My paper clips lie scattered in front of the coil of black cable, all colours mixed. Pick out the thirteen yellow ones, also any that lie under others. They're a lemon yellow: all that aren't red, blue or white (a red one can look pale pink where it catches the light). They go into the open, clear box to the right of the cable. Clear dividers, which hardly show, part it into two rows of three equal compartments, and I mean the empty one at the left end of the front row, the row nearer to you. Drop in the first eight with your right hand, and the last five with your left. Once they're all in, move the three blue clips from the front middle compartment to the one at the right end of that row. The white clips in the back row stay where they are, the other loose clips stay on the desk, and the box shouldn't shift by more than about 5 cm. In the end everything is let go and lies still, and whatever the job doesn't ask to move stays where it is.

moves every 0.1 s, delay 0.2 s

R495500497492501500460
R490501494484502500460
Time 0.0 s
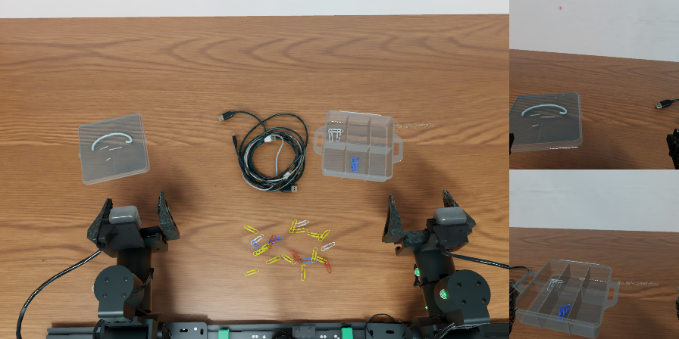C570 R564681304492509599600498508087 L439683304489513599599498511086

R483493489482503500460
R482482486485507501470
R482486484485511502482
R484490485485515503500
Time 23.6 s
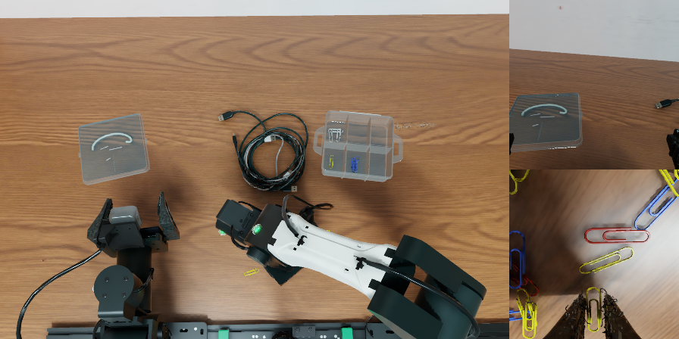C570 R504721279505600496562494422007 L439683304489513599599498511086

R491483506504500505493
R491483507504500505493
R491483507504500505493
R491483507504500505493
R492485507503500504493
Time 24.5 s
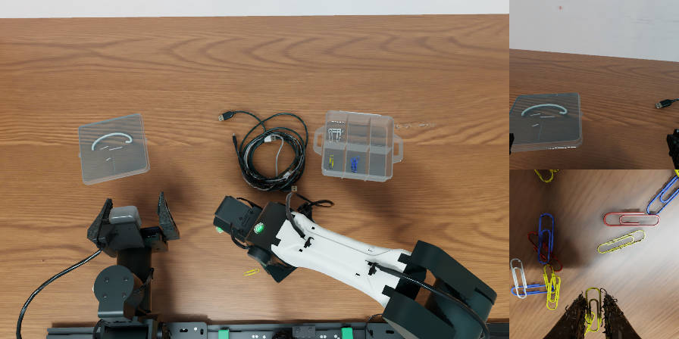C570 R501717281500600499562499421007 L439683304489513599599498511086

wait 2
R505494508500494500493
R510489515500487500493
R514484527500483501493
R518483535500482501493
R519485536500482501493
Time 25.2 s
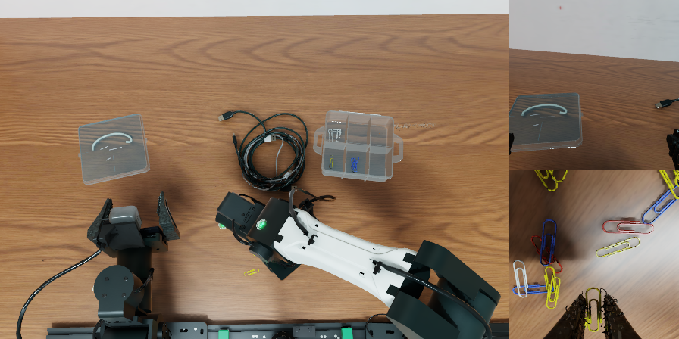C570 R503714282501600498566498425007 L439683304489513599599498511086

R520488536500482501493
R521490537500481501493
R522491538500481501493
R515497525499485500493
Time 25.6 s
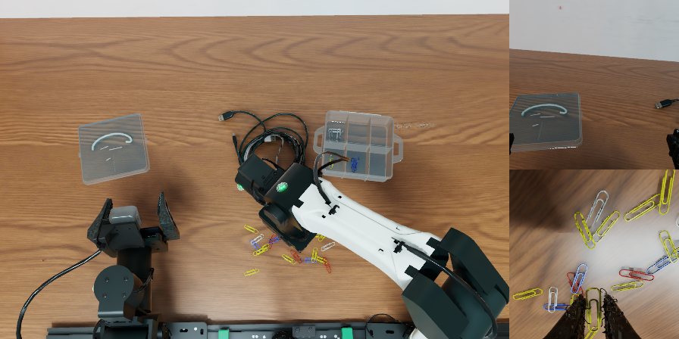C570 R510709294500600498575499434007 L439683304489513599599498511086

R515501525498484499493
R518504527497484498493
R523505536497484499493
R517508525497487499493
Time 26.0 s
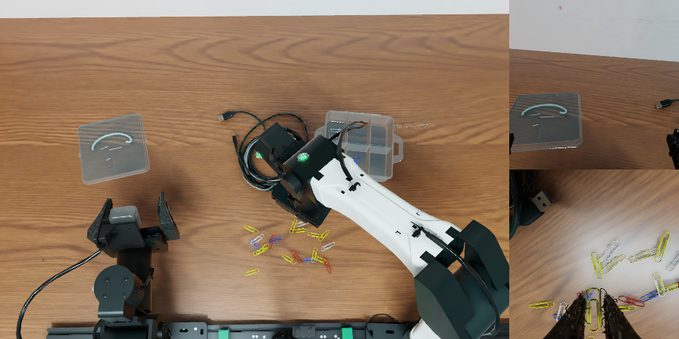C570 R515704304499600500583501444007 L439683304489513599599498511086

R517509525497485499493
R518510527497484498493
R523510536497484499493
R518511525496487499493
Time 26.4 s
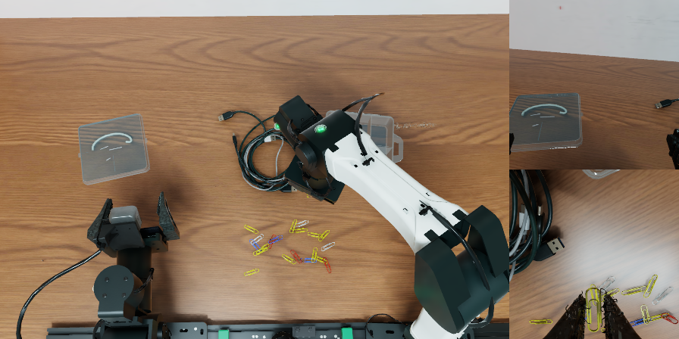C570 R521703314499600500589501454007 L439683304489513599599498511086

R518514525496485499493
R519516527496484499493
R520517530496484499493
R519523524496482499493
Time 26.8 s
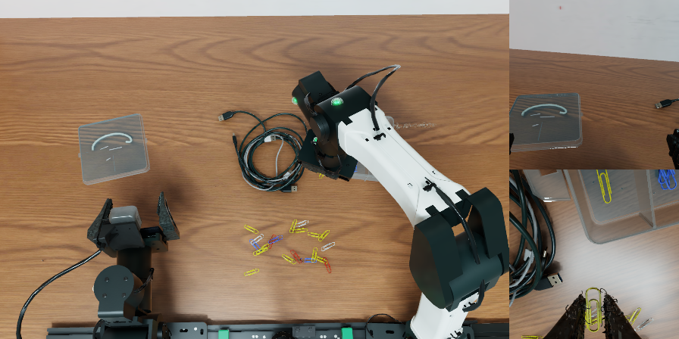C570 R527703323499600500593501464007 L439683304489513599599498511086

R515526518496481499493
R512526512496483499493
R507526509497488499493
R504525507499493500493
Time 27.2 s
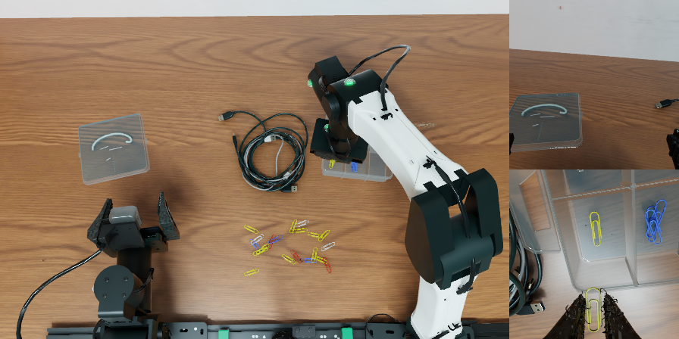C570 R532706330500600498597500476007 L439683304489513599599498511086

R502525504498496500493
R504527498496497499493
R506527494494498498493
R506529494494499498493
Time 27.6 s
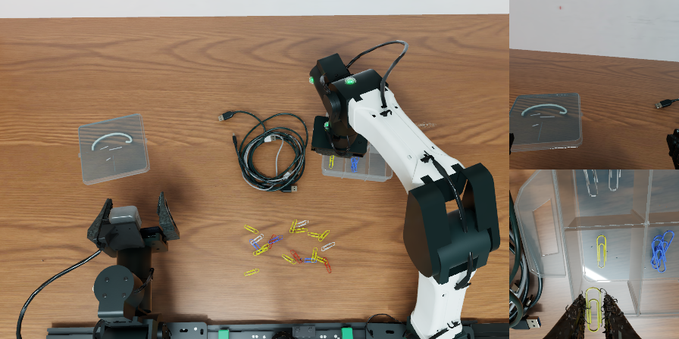C570 R533708334499600502599501485007 L439683304489513599599498511086

R506530495495499499493
R506531495495499499493
R506529493494499498493
R506527492494499498493
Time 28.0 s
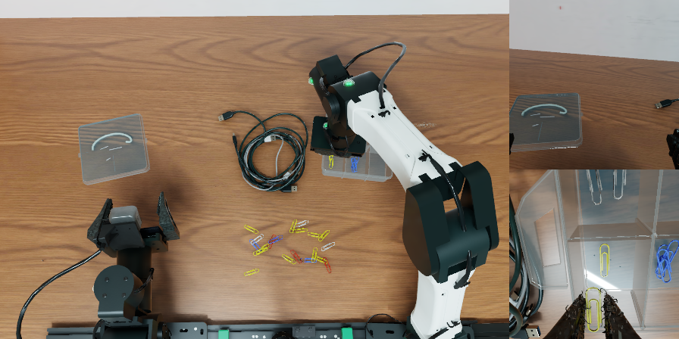C570 R532710335498600503599502486007 L439683304489513599599498511086

R506525492494499498514
R506524492494499498505
R506523492494499499500
R506523492494499499500
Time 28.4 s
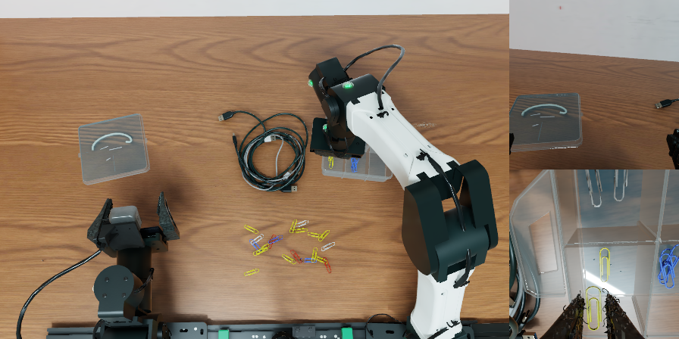C570 R532712335498600503599502486012 L439683304489513599599498511086

R506523492493499499500
R505518493494500499500
R503511496497500500500
R501504498
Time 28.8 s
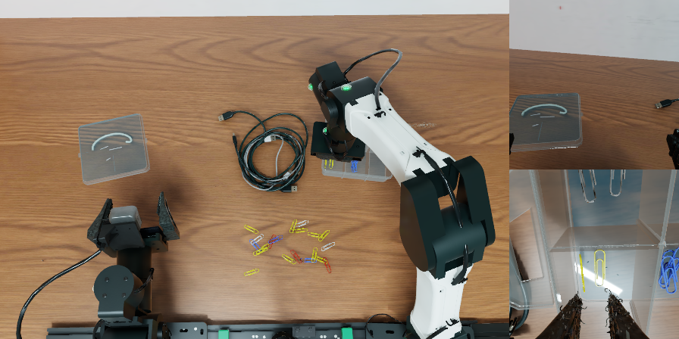C570 R533715334500600501599501486012 L439683304489513599599498511086

hold
hold
hold
hold
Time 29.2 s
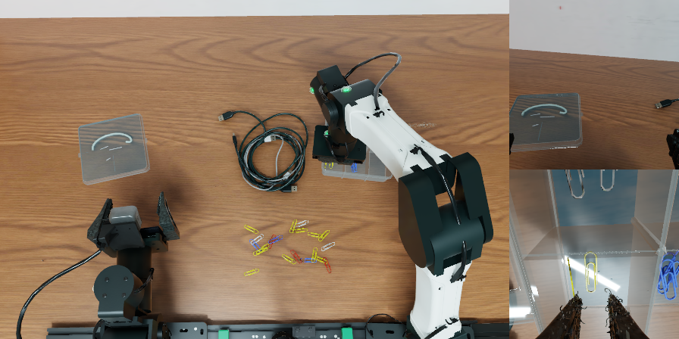C570 R534718333500600498599499487012 L439683304489513599599498511086

hold
R498493506502500501500
R497487512504500502500
R497476514504500502500
R497466515504500501500
R496461514505500501500
R496463512505500501500
R491470504504492501500
R485474498504484501500
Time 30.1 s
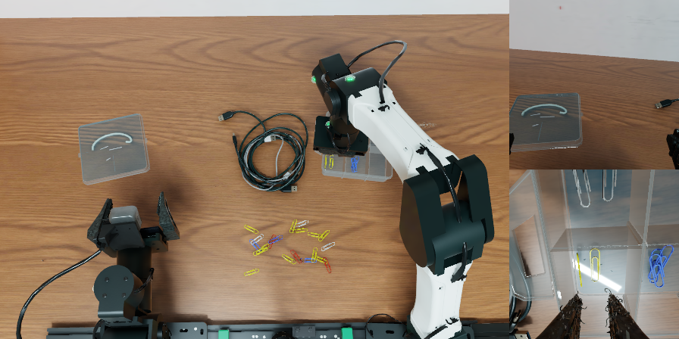C570 R534711335500600498599500486012 L439683304489513599599498511086

R475479488504478501500
R465480481505475502500
R468481481505479502500
R469485477504480501506
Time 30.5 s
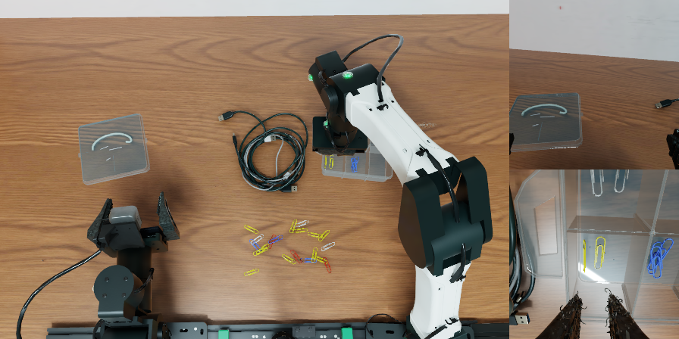C570 R531709333500600497600500499012 L439683304489513599599498511086

R469489476503480501506
R471490477503482501500
R469491476504481501500
R468491475504481502500
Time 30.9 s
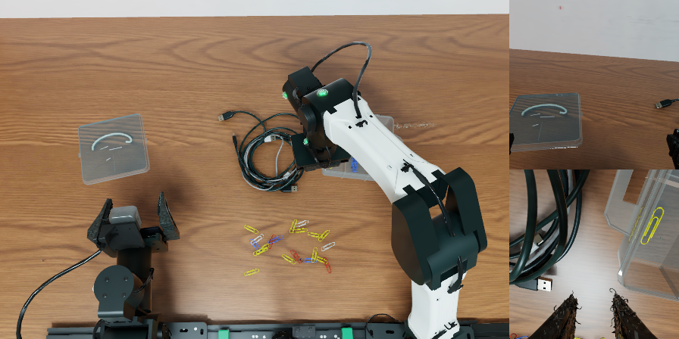C570 R523708326501600497599500517017 L439683304489513599599498511086

R471491477503483502500
R470493476503481502500
R468495475503480502500
R472494477503482502500
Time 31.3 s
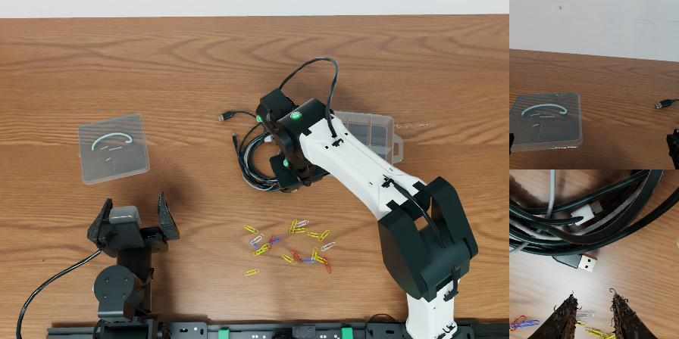C570 R513710318501600497593500537017 L439683304489513599599498511086

R470496476503481502500
R469499475503481502500
R472499477503483501500
R474502477502482501500
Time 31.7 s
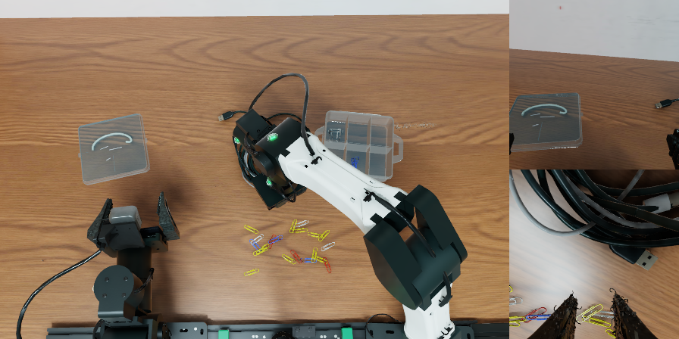C570 R506712311501600497586500552017 L439683304489513599599498511086

R478505480501482500500
R480507481501483500500
R485507485500487499500
R489509487500487498500
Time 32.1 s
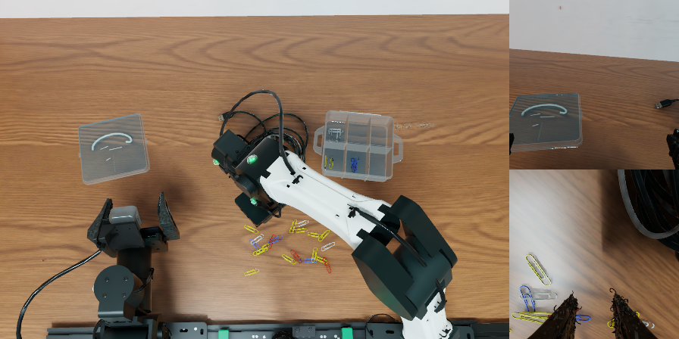C570 R498714305500600499575501566017 L439683304489513599599498511086

R490510488500487498500
R489509488500487499500
R490509488500487499500
R493508490500489498500
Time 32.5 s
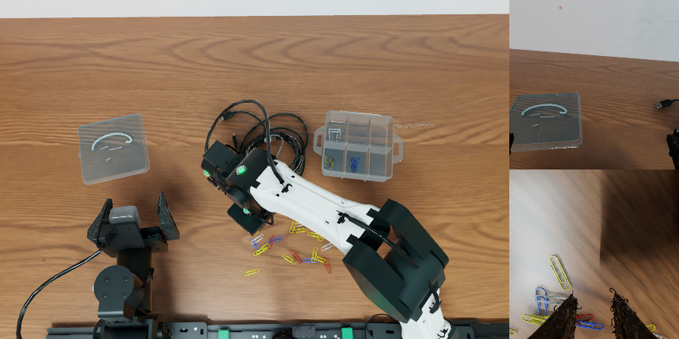C570 R493716301500600499565501576017 L439683304489513599599498511086

R493508491500487498500
R493508491500485498500
R492508491500483499500
R493506492500485499500
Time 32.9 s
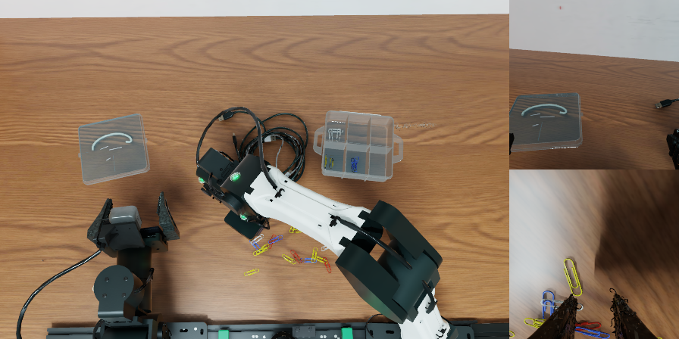C570 R492718300500600498557501582017 L439683304489513599599498511086

R495504493500489499500
R496503494500493499500
R497503495500496499500
R497503495500497499500
